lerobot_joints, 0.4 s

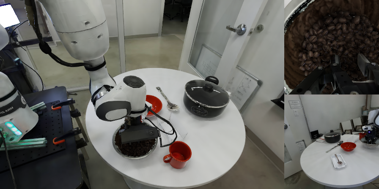R joints -36 39 5 -134 -28 173 -78, 423 -205 35, 0 -1 -100, -96 27 0, 36. Camera 260 -578 658, 36 68 -64, 90 -44 3
{"j1.pos": -36.3, "j2.pos": 39.4, "j3.pos": 5.0, "j4.pos": -134.1, "j5.pos": -28.2, "j6.pos": 172.5, "j7.pos": -78.2, "grip.pos": 41}

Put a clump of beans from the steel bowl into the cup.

{"j1.pos": -36.9, "j2.pos": 40.3, "j3.pos": 5.4, "j4.pos": -133.8, "j5.pos": -28.1, "j6.pos": 173.0, "j7.pos": -78.5, "grip.pos": 34}
